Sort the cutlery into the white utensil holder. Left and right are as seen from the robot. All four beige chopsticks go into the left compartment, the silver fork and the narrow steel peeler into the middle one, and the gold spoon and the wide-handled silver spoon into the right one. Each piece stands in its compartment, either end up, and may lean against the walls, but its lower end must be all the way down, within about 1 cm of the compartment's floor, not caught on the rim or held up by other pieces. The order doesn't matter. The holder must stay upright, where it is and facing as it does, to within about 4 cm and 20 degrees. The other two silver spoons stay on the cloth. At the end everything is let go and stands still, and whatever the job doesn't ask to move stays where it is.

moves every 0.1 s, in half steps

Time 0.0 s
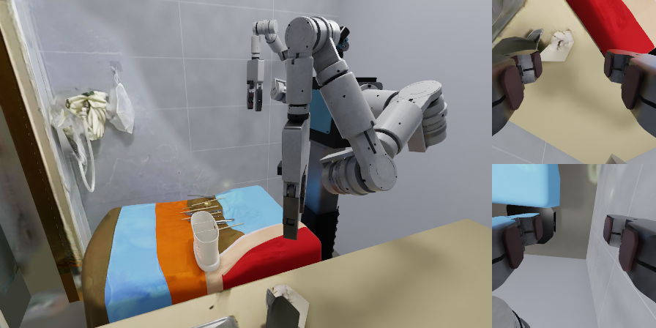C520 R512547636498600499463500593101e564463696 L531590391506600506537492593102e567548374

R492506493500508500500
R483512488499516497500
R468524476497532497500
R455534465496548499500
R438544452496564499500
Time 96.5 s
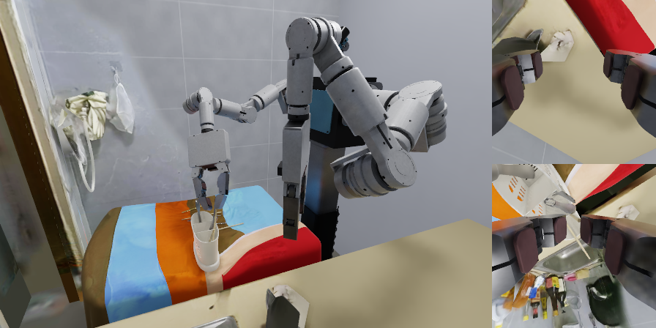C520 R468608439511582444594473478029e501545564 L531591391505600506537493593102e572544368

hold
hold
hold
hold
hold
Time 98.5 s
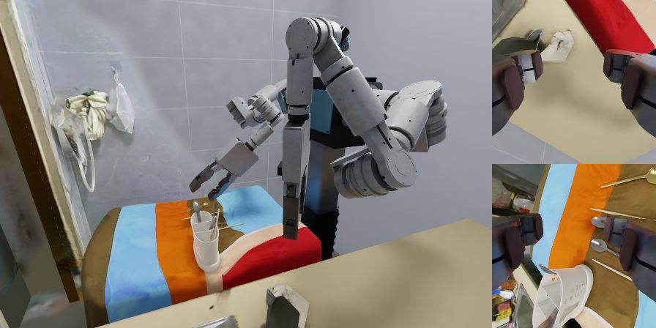C520 R449620489425566491552566555101e498555574 L531591391505600506537493593102e572544368

R446580572564456559500e506558530
R464570576563452561500
R479554577561448560500
R488550581557446559500
R493548585554444558500e472554601
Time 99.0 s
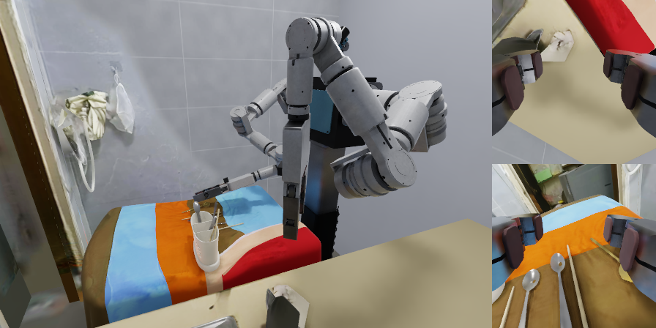C520 R440634509406522475482532593101e495567587 L531591391505600506537493593102e572544368

R493548574546450549500e473548605
R492556569538460537500
R497544539520476520500
R498534518508492507500
R501516504
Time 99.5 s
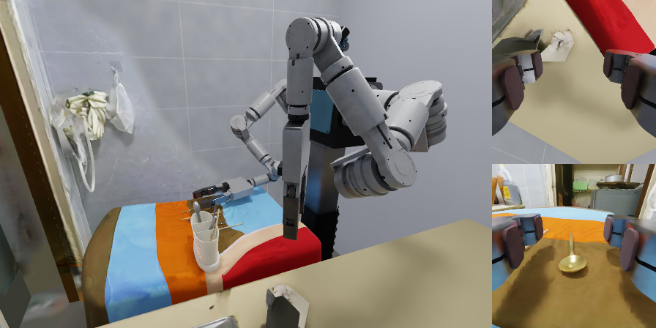C520 R439645520411509455455503589101e492574602 L531591391505600506537493593102e572544368

R501504503
hold
hold
R500502500500500500465
R501504498500500500465
R499510496
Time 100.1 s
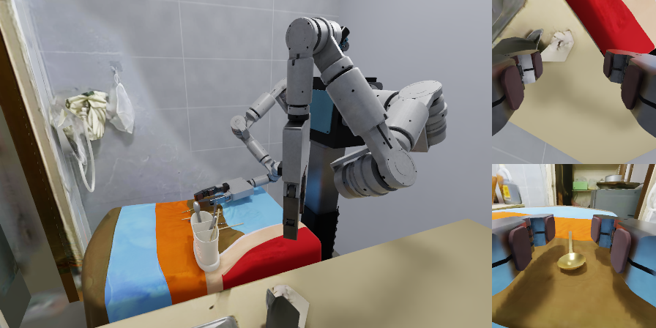C520 R439646520411509455455503589066e492575602 L531591391505600506537493593102e572544368

R499514496
R501516496
R501516498
R500516500e508516513
R502516501e507516515
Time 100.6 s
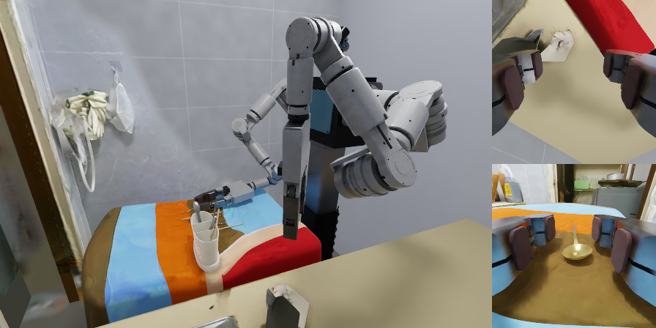C520 R439650519412509454454503589066e494578603 L531591391505600506537493593102e572544368

R501514504
R499510502
R499504502
hold
hold
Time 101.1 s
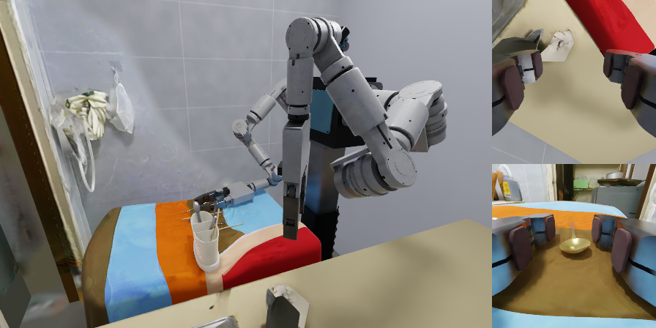C520 R439651519411509454455503589066e495580604 L531591391505600506537493593102e572544368

hold
R500500500501502498460
R500500500501502498460
R499500497500500500489
R500500500500500500495
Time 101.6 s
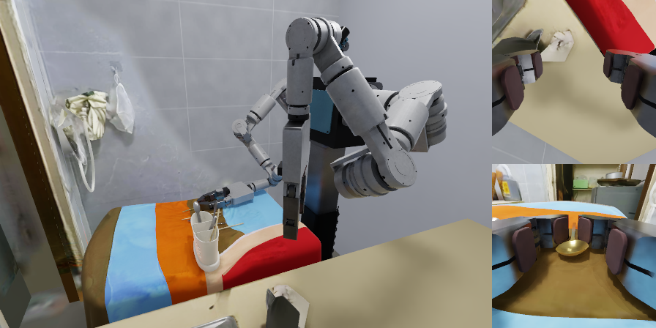C520 R439651519411509455455503589019e495580604 L531591391505600506537493593102e572544368

hold
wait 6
R500492500
R500482500
R499468497
R498456499
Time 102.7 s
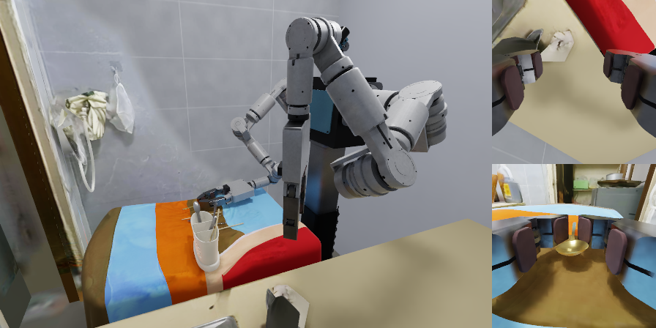C520 R440646519411509455455503589019e493577604 L531591391505600506537493593102e572544368

R498460499
R498472499e489490513
R500486500e495498513
R499498504
hold
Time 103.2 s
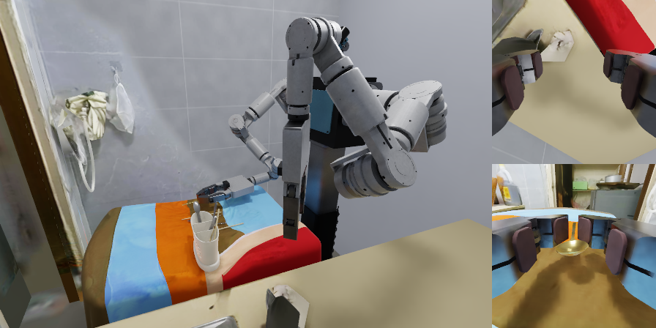C520 R439642520411509455455503589019e491575605 L531591391505600506537493593102e572544368

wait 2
R498494495494506498500
R496488492489512496500
R494478487474522489500
R491470484464530483500
R491458478451540476500
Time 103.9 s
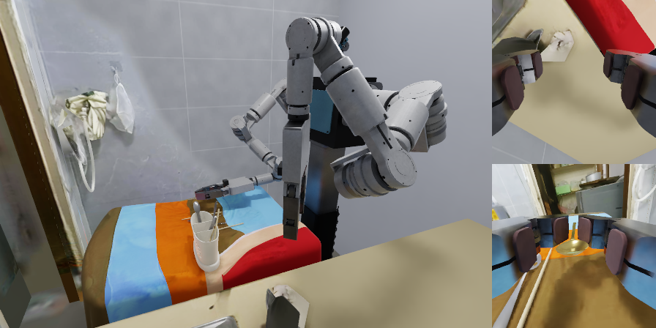C520 R437635516405510471475528593019e496577598 L531591391505600506537493593102e572544368

R489452477441548468500e547524453
R489448473435550462500e543514452
R487448476431552460500
R486440467434552459500
R486436463435550456500
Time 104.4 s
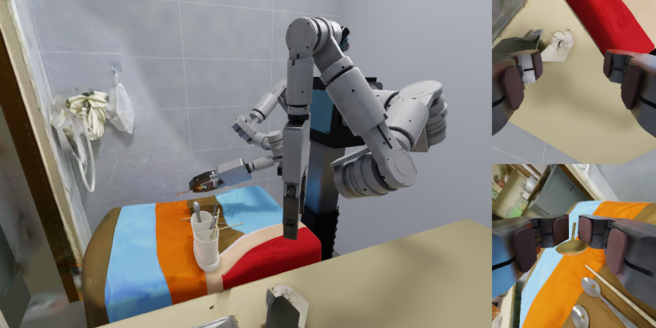C520 R434621509408539504534575556019e505574581 L531591391505600506537493593102e572544368

R491426454438550452500
R497420450440550447500e513416416
R517412436446538449500e509400422
R533410427454528451500
R538406422462518459500
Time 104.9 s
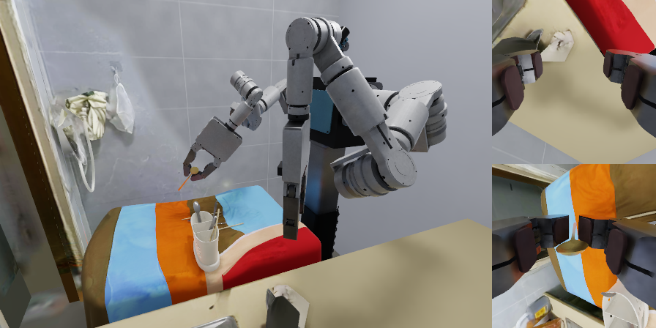C520 R437599493439579504579561499019e507551562 L531591391505600506537493593102e572544368

R543410422466510464500
R544412424472504471500
R545414427475502476500
R550436420475498474500
R560460411474494472500
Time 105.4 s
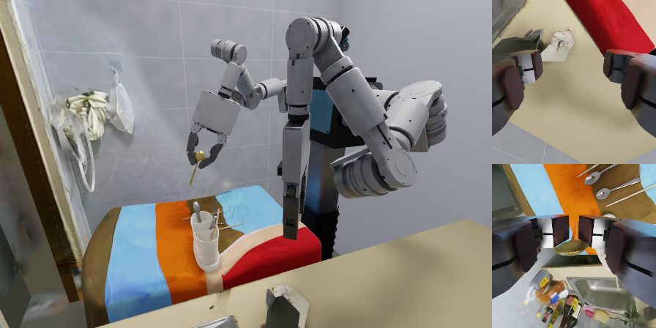C520 R451580471464592482593533486019e504526559 L531591391505600506537493593102e572544368

R555516424479498471500
R545564440485500471500
R533574461489500477500
R523566476493502483500
R513550488498502489500
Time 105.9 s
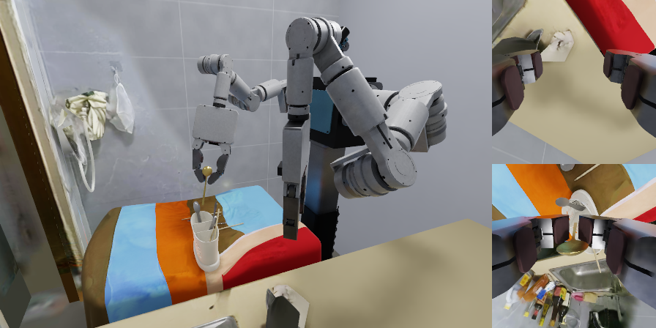C520 R461593459483594470598512483019e504529559 L531591391505600506537493593102e572544368

R508532494498502493500
R505516498e490508511
R502504501e490500509
R494500504
hold
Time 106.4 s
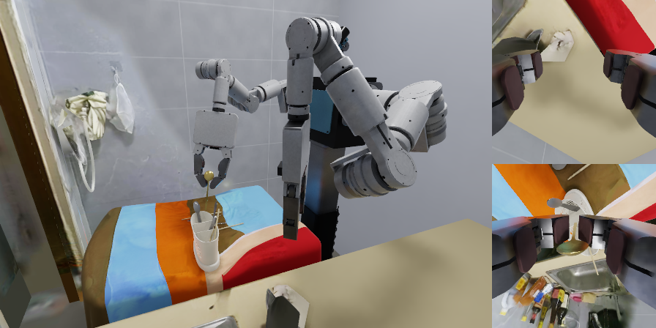C520 R462597458486594469598508482019e503531560 L531591391505600506537493593102e572544368

hold
R499510504
R497518509
R493536513
R492548516
R498554506
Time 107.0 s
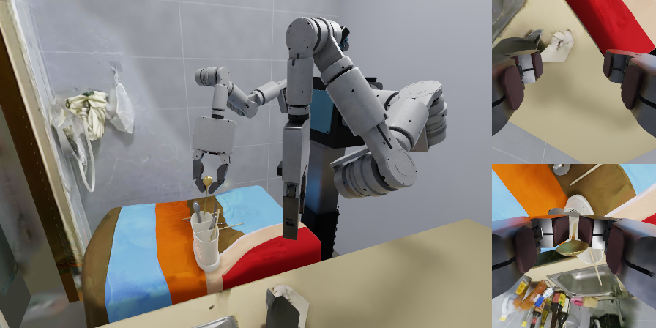C520 R460605460486594470598509482019e502538562 L531591391505600506537493593102e572544368

R503554492
R506548489
R506542489
R506538489
R505534491
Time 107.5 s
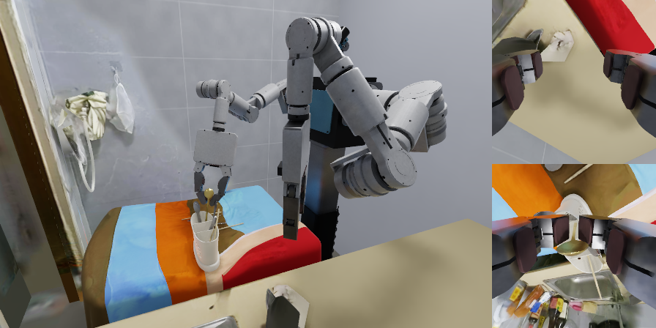C520 R461615457486594469598509482019e503544562 L531591391505600506537493593102e572544368

R505526493e498506506
R502522494e496504505
R498512499
hold
hold
hold
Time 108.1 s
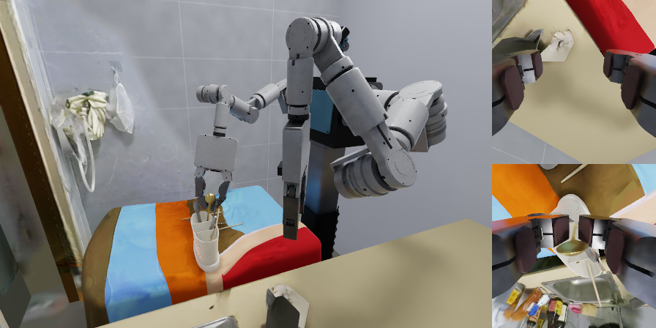C520 R462619456486594469598509482019e503545562 L531591391505600506537493593102e572544368

R500502500500500500507
R500504500500500500507
R501494503500500500527
R502484505500500500528
R501490503500500500507
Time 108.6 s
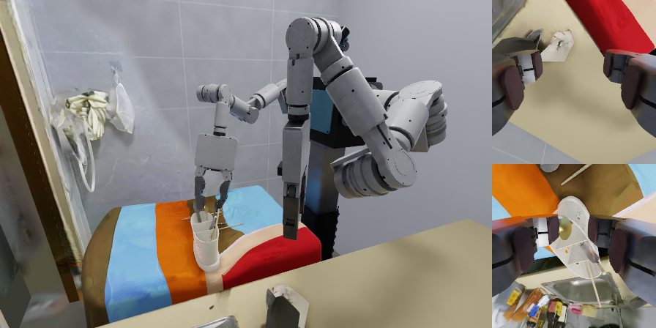C520 R462619457486594470598509482051e503545563 L531591391505600506537493593102e572544368

hold
hold
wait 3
R500490506
R502482511
R505464523501498504540
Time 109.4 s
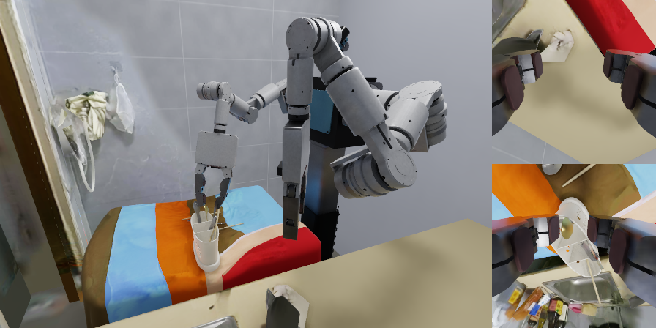C520 R463615459486594470598509482064e502545564 L531591391505600506537493593102e572544368

R507446534503496510540
R503440556513488530522
R501440575522480550511
R476484560530468564500
R450528544536460570500
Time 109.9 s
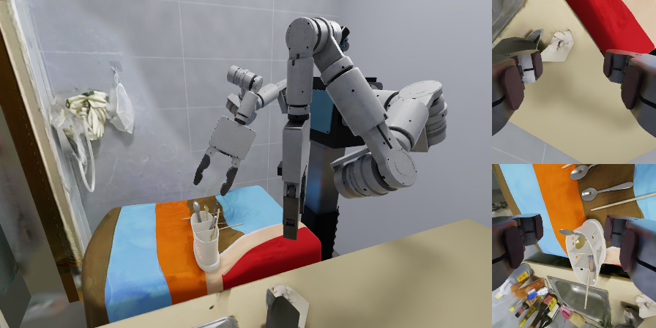C520 R460605474452586481587550507101e500548568 L531591391505600506537493593102e572544368

R435558528543456571500e511554517
R426572512543454571500e513564522
R459572526539454569500
R486566544536454570500
R531552545535448568500
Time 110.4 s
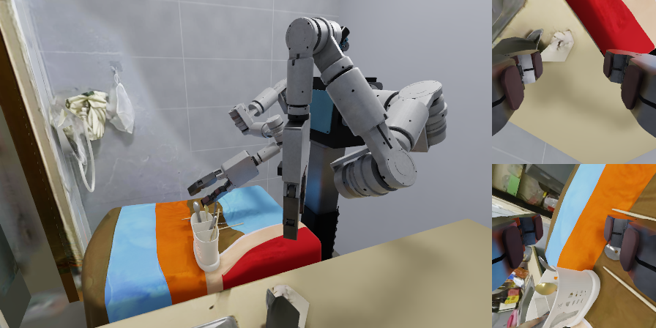C520 R447620481416550479533578553101e500563576 L531591391505600506537493593102e572544368

R566540547536442564500e489576583
R573536526540440559500e493564574
R577544511546444555500
R581540493549446558500
R588546485550448556500e498522529
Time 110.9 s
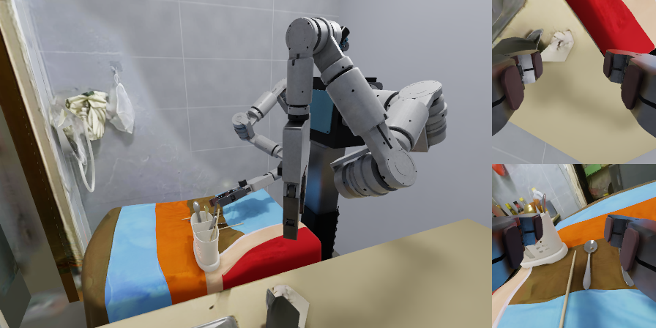C520 R469631485421514441449540577101e498574590 L531591391505600506537493593102e572544368

R593550478542456549500e513538530
R592556482535466540500
R578550483524478528500
R564538482511486517500e534548517
R538532488506494508500e528546534
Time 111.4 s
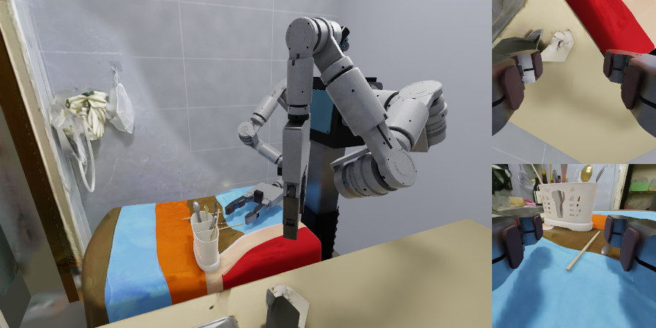C520 R489643480435508425425504566101e503583594 L531591391505600506537493593102e572544368

R508530503
R501516503
R502504501
hold
hold
R500504500500500500460
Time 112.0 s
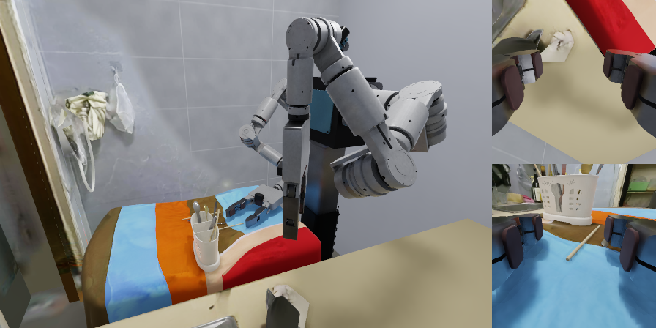C520 R489645480434509426425503567083e506587596 L531591391505600506537493593102e572544368

R500506500500500500460
R500510500500500500475
R501514498501498498479e507518528
R501518498e509522533
R496520505
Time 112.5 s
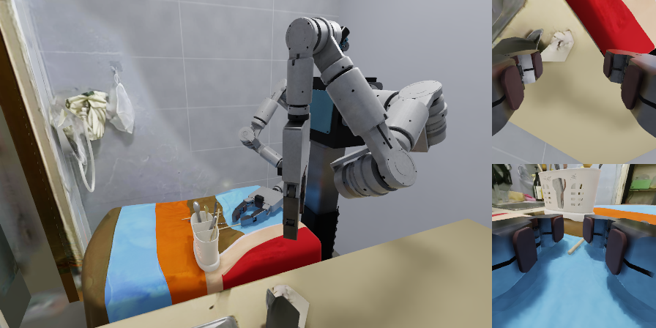C520 R489648479435509425425503566039e507589600 L531591391505600506537493593102e572544368

R501516503
R500516500
R499510502e513518517
R498504506500502500500e513518524
R491504518500506500500
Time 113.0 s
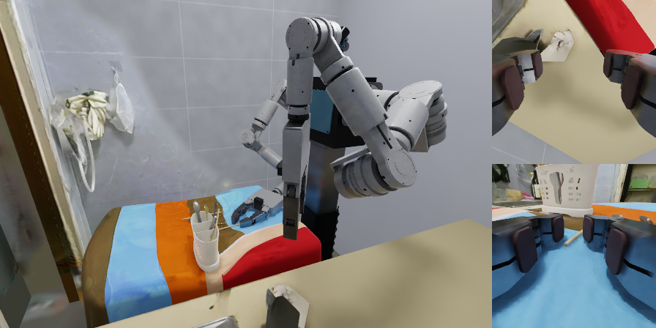C520 R488651481434509426426503567039e509593603 L531591391505600506537493593102e572544368

R492502523500506500500
R490502522502506501500
R488502521502508501500
R486500521500508500500e512514521
R486500521500506500500e508514524
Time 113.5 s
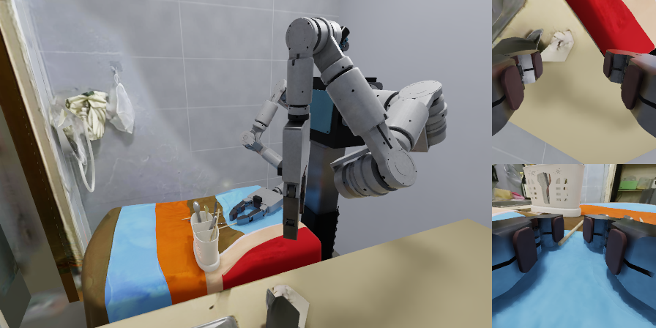C520 R485651486429509430430502571039e511595606 L531591391505600506537493593102e572544368

R489506517
R497506508
R499504504
hold
hold
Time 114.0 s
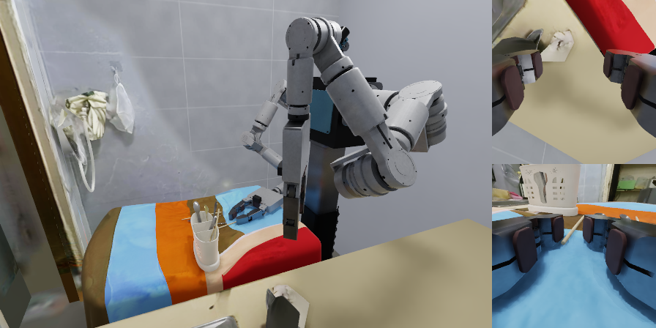C520 R485651488429509431431503572039e511596608 L531591391505600506537493593102e572544368

hold
R500500500500502500479
R500500500500502500479
hold
hold
